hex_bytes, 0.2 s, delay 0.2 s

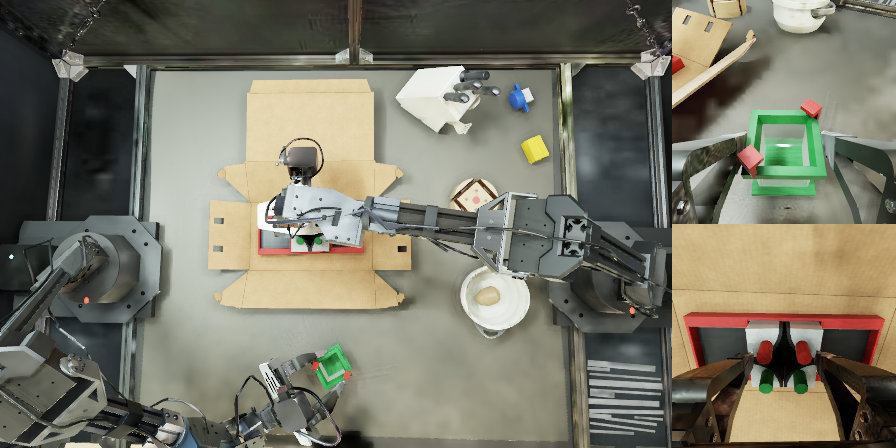R -76 808 81, 0 100 -1, 100 0 3, 56. L -35 813 -181, 76 50 42, 49 -1 -87, 56. Camera 860, -3 99 10, 100 3 0

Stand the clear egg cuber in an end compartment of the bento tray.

8067E86B78418158031F69937E671F7847DD7BA5AA
